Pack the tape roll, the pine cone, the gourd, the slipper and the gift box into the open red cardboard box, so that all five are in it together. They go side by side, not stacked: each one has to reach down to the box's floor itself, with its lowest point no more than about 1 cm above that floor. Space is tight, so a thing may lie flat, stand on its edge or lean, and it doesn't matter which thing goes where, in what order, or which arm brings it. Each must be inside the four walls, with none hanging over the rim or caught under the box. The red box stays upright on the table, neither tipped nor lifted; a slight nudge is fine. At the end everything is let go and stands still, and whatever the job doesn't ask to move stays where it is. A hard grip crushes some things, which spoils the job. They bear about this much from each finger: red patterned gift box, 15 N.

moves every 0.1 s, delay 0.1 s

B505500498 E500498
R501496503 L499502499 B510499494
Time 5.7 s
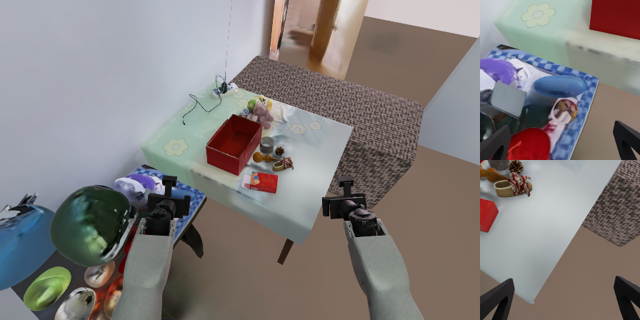C551 R589687359508565576599486502089e582652210 L442687359490564576599516500089e453652210 E500551

R501496503 L499503499 B515499492
R501497502 L500502499 B518499491
B520498490
B520498490
B520498490
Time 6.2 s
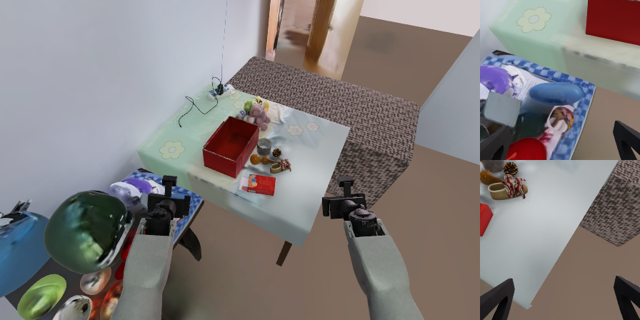C551 R591691358508565576599486502089e584656208 L443691359490564576599516500089e455656208 E500551

B520497490
B520497490
B520497491
B520497491
B520497490
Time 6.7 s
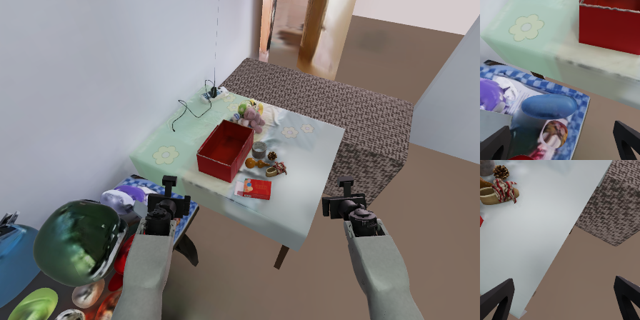C552 R586686357509565576599486501089e577651207 L438686359491564577599516498089e447651208 E500551

B520497490
B520497490
B520497490
B520497490
B520497490
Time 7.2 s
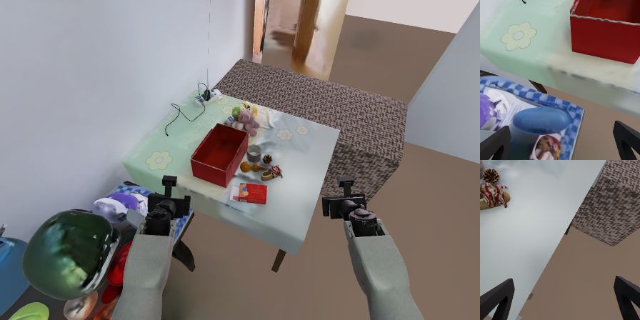C551 R585687360508565576599486502089e577652210 L437688361491564576599516499089e447652211 E500551

B520497490
B520497490
B520497490
B520497490
B520497490
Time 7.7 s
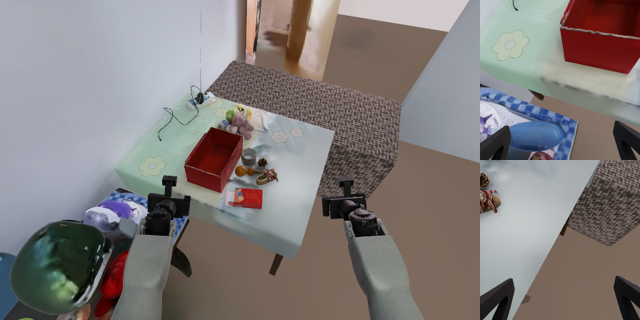C551 R588690358509565576599486501089e579655208 L440691360491564577599516498089e449655210 E500551

B520497491
B520497491
B520498490
B520498490
B520498490
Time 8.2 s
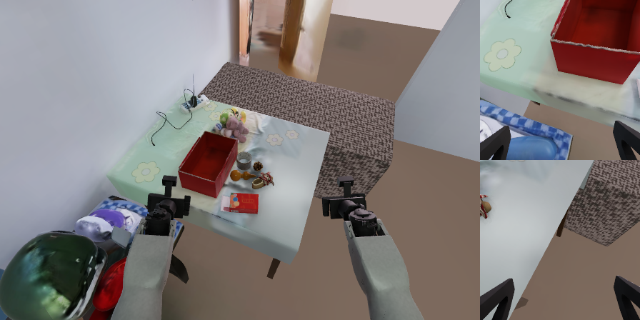C551 R587687356509565576599486501089e577652207 L439688359492564577599516498089e448652209 E500551

B520497490
B520497490
B520497490
B520497490
B520497490
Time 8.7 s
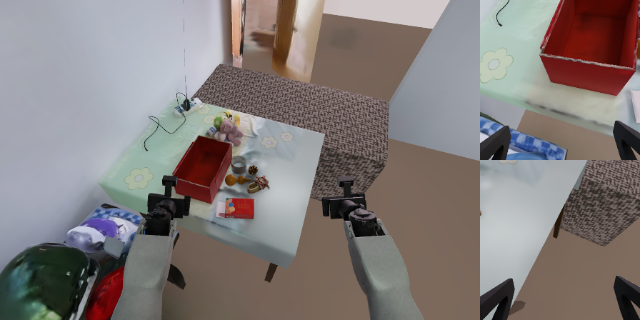C551 R588689358508565576599486502089e581654208 L440690358490564576599516499089e451654208 E500551

B520497490
B521497490
B521497490
B521497491
B520497490
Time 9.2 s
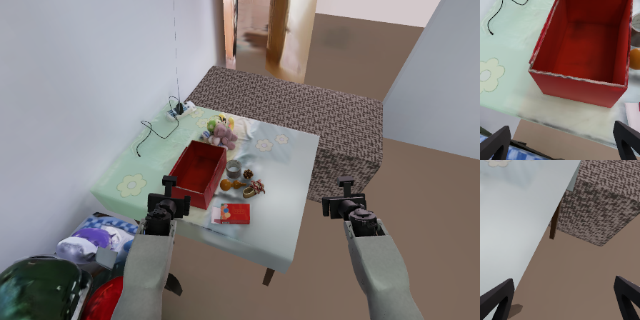C552 R583690354509565576599486501089e574655205 L435691357491564577599516498089e445655206 E500551

B520497490
B520498490
B520498490
B520498490
B520497490
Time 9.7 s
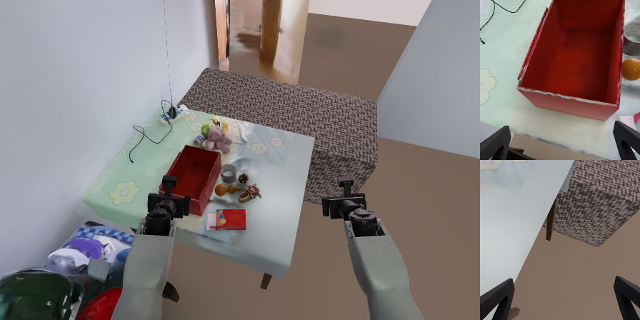C551 R586687360508565576599486501089e578652210 L438687362491564576599516499089e448652211 E500551

B520497490
B520497490
B521497491
B521497491
B521497490
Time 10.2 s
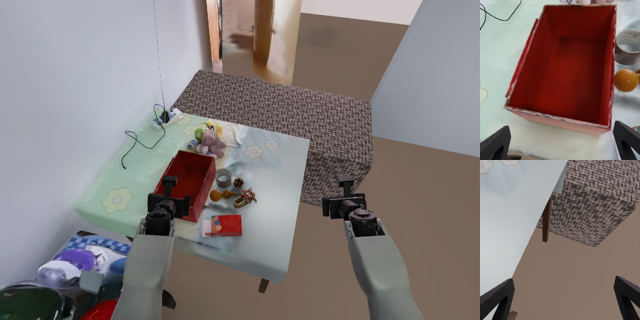C551 R588688360508565576599486501089e580653210 L441689362491564577599516498089e450653212 E500551

B520497490
B520498490
B520498490
B520498490
B520497490
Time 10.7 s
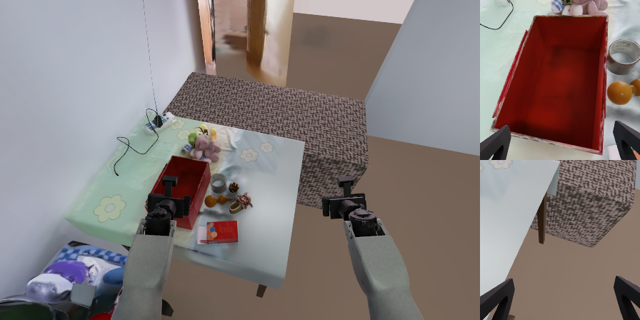C551 R590689359507565576599486503089e583654209 L442690359490564576599516500089e454654209 E500551

B520497490
B521497490
B521497490
B521498490
B521498491
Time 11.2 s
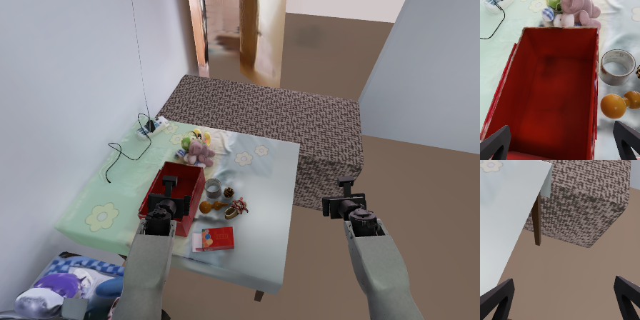C551 R590689361508565576599486502089e582654211 L442690362491564576599516499089e453654212 E500551

B520498491
B520497490
B520497490
B520497490
B521497490
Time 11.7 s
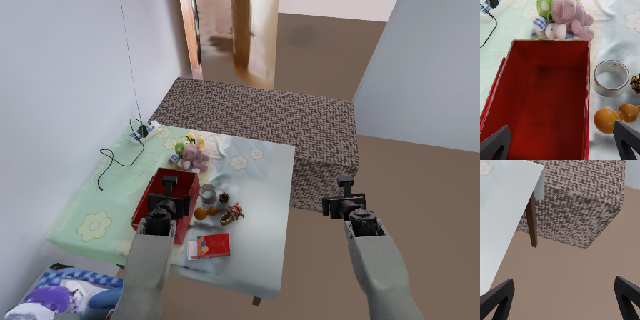C551 R588689362508565576599486502089e579654212 L440690363491564576599516499089e450654213 E500551

B521498490
B521498490
B520498490
B520498490
B520497491
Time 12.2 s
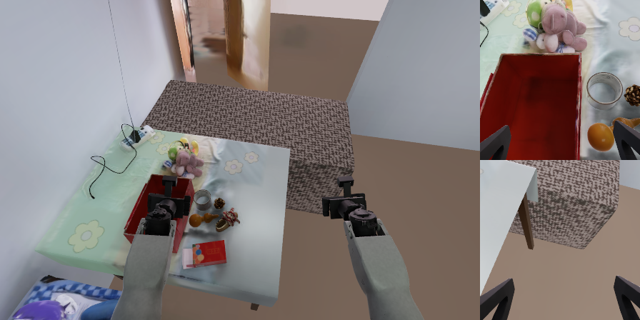C551 R589689359508565576599486502089e582654209 L441689360491564576599516499089e452654210 E500551

B520497491
B521497490
B521498490
B521498490
B521498490
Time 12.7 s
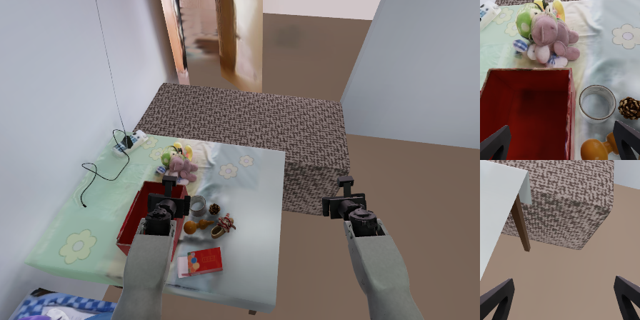C551 R584688356508565576599486501089e576653206 L436689358491564577599516498089e446653208 E500551

B520498490
B520497490
B520497490
B520497490
B521498490
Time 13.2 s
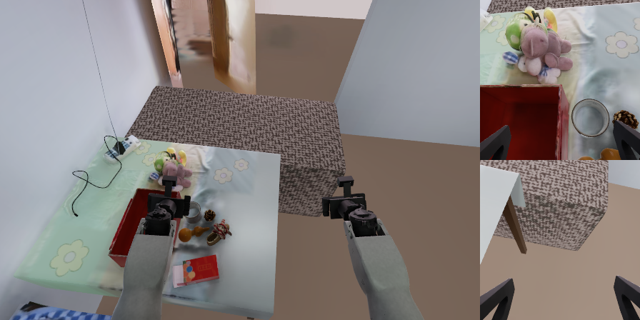C551 R588687360508565576599486502089e580652210 L440688361491564576599516499089e451652211 E500551

B521498490
B521498490
B521498491
B520498490
B520498490
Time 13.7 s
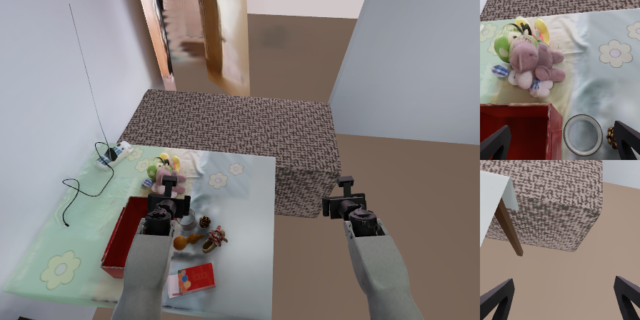C550 R589685363508565576599486502089e582650213 L442686363490564576599516499089e452650213 E500551

B520497490
B521497490
B521497490
B516498493
B511499497
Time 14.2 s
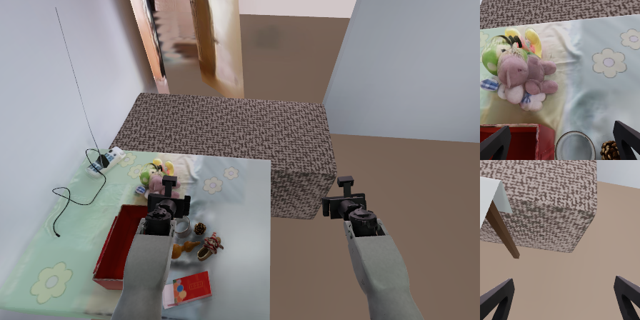C551 R591688359509565576599486501089e581653209 L443689362492564577599516498089e451653212 E500551

B506499499
hold
hold
hold
L502509495493504499460
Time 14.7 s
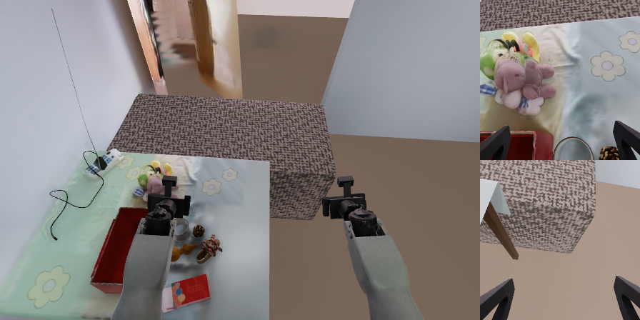C551 R588684360509565576599486501089e578649211 L440685363491564577599516498089e448649213 E500551

L504518491487508498460
L501521490485510500460
L498518492485509501478
L498518492485509501494
L500518493486510501500
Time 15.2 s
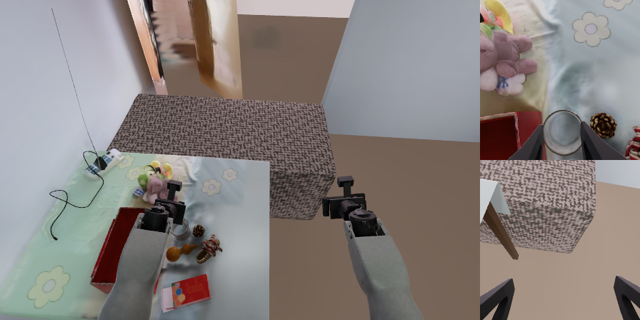C551 R588684360509565576599486501089e578649211 L443695357502580560597511481032e438647217 E500551

L499519493485510502500
L496519493485510503500
R500498499 L490518489484509505500
R499494500 L491500499491505504500e418445542
R499498500 L488505498488507506500e418443553
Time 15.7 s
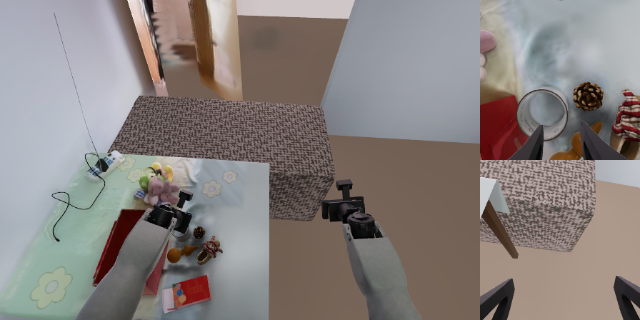C551 R586692357508565576599486502089e578653207 L446714348510591539593505463032e420645223 E500551

R500503500 L486516493483510507500e424438565
R500503500 L482524488480512509500e434434575
L476518491484509509500e448443563
L474519491483509510500e458443565
L472519492483509510500e467444567
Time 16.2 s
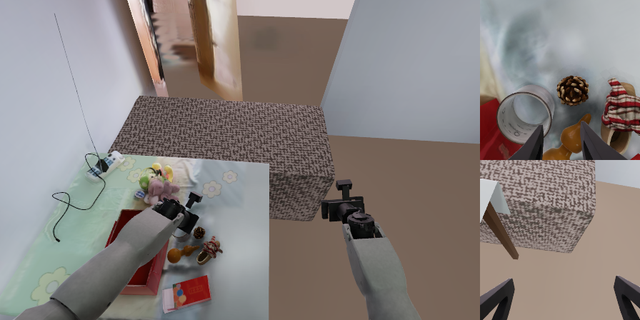C551 R590691358508565576599486502089e582651209 L455718347511596525587503452032e408631239 E500551

L472519493483509510500e475447565
L473513496487507509500e481454555
L474511498488507509500e487460550
L476508500489506508500e492465545
R500498500 L479506503491505507500e497470540
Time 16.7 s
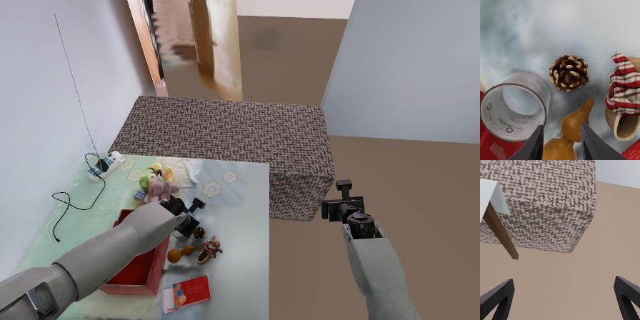C551 R590691358508565576599486502089e582651209 L453725343506599510582501443032e402620254 E500551

L485503505493505506500e501475535
L490501507495505505500e504480530
L496499509496504503500
R500498500 L503496509
L505495506
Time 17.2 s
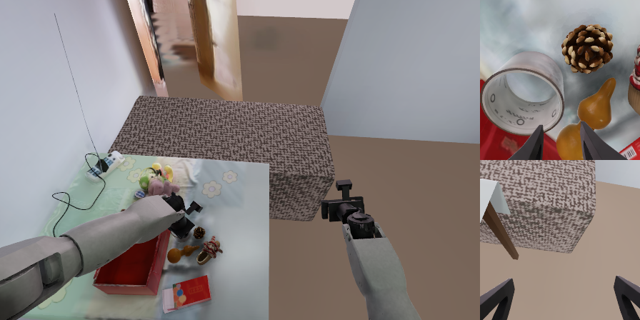C551 R590691358508565576599486502089e582651209 L446729342498600498578500437032e402612266 E500551

R500498500 L503498501
R500498500
R500498500
R500498500 L501498500
hold
R500498500
hold
R500498500
R500498501
hold
hold
R500498500
R500498500
R500498500
R500498500
R500498500
hold
R500498500
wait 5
L500509500
L501520499
L502526499
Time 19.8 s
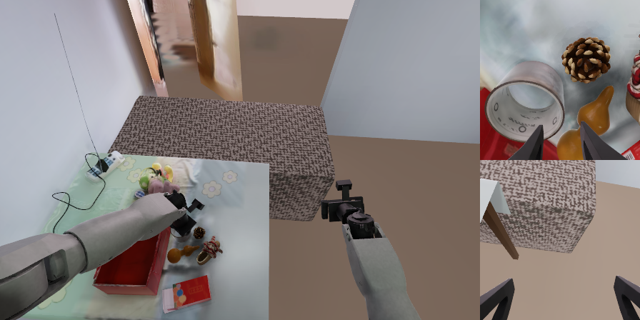C551 R590691358508565576599486502089e582651209 L447730344499600499578500437032e404613267 E500551

L505527497
L504516498500499500492
L502504499501499500492e503497504
L501499499500500500485e499494504
L497495503500500500485
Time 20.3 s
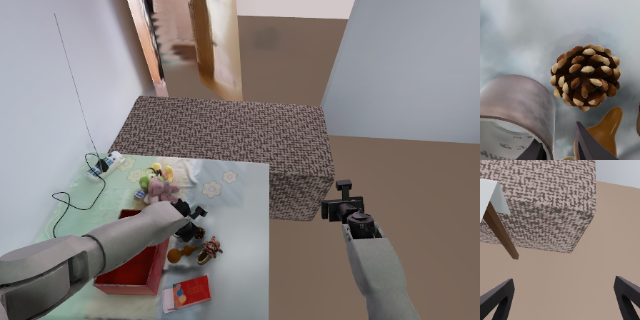C551 R590691358508565576599486502089e582651209 L450740341499600498577500437022e410617269 E500551

L497494505501499500488
L498495504501499500492
L497498500500500500493
L498499499500500500495
L500498500500500500495
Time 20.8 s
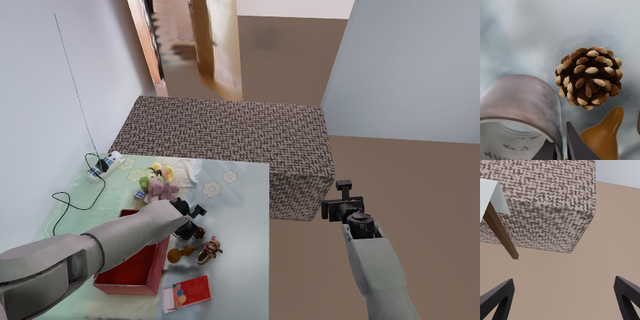C551 R590691358508565576599486502089e582651209 L449739343499600499578500437008e409616269 E500551

L500481504500501500492
R500498500 L499465507500503500492
L498449508500508500492
L497439509501511500492
L496435508502513500492
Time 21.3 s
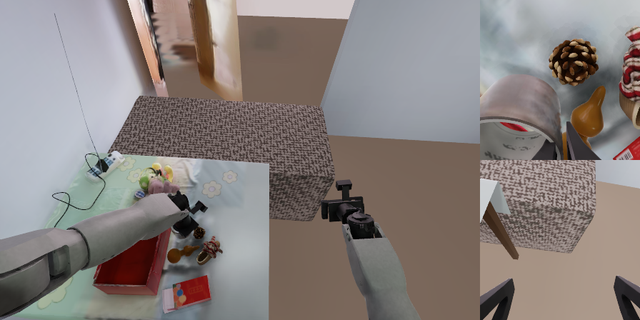C551 R590691358508565576599486502089e582651209 L450726343499600497572499431008e403609270 E500551

L494437505502514500492
L480443501501517501492
L467445500502520501492e465451495
L457460501502517500492e468463486
L452478500502511501492
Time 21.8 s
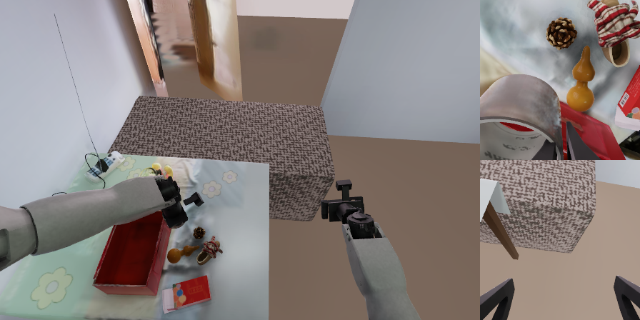C551 R590691358508565576599486502089e582651209 L444702341499600498550499413008e389590271 E500551

L454494495501509502492
L475499492499505500492
L479496497500505499492e491503482
L473495499501508499492e489505478
L462499493501510500492
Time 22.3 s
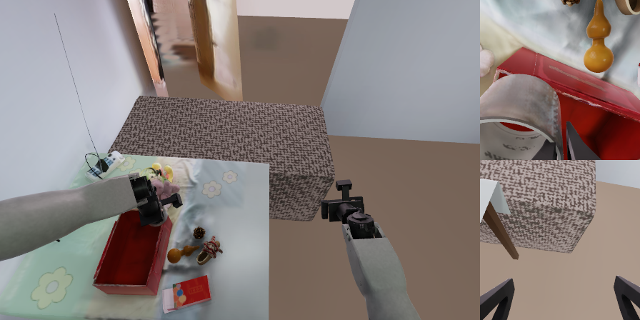C551 R590691358508565576599486502089e582651209 L428698341499600500537501407008e380584264 E500551

L466506485498504502492
L468505487498504502492
L470500494500508500492e492503481
L467497497501510499492e491503478
L473499496501506500492e493503482
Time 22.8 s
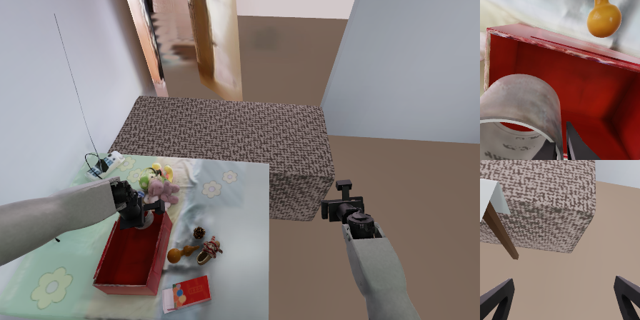C551 R590691358508565576599486502089e582651209 L414698338499600500523501403008e376583257 E500551

R500498500 L469514485498505502492
L473522485497510501492
L479518493499511500492
L489521499500507500492
L498524502500505500492e510519502
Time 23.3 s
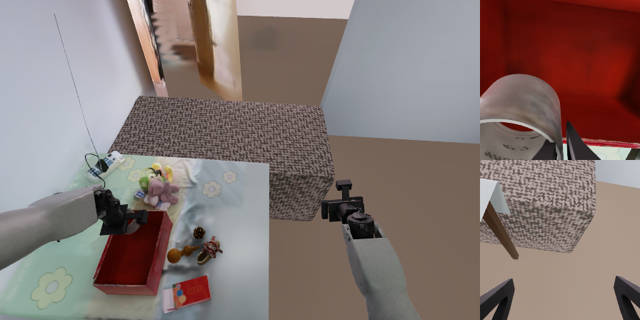C551 R590691358508565576599486502089e582651209 L398706334497600499510500400008e375585252 E500551

L504525502500505499492e513521503
L507522496499504499492
R500498501 L503518495
L500514500
L498511504
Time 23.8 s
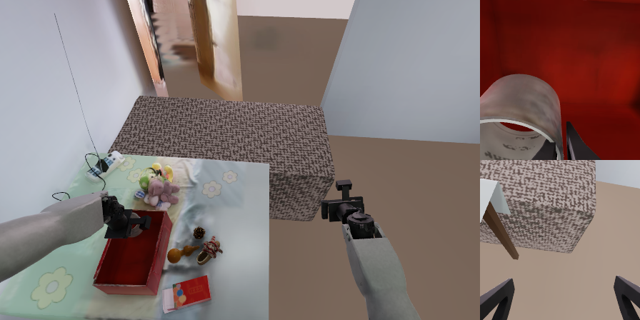C551 R590691358508565576599486502089e582651209 L398715335498600500504500400008e378592254 E500551

R500498500 L499508504
L503507502
L503506502
L502507501
L500507502
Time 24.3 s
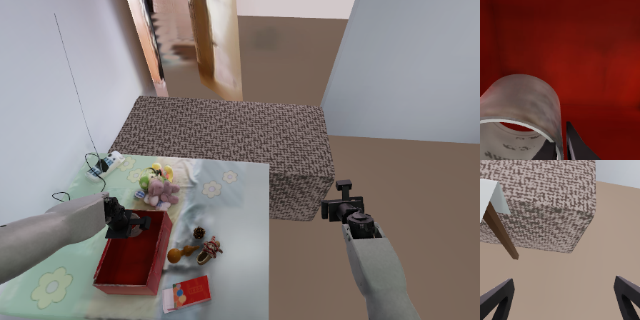C551 R590691358508565576599486502089e582651209 L397719337497600500504500400008e381594255 E500551

R500498500 L501505501
L503502500
L503500499
L503500499
L502500500
L502500500
L503499500
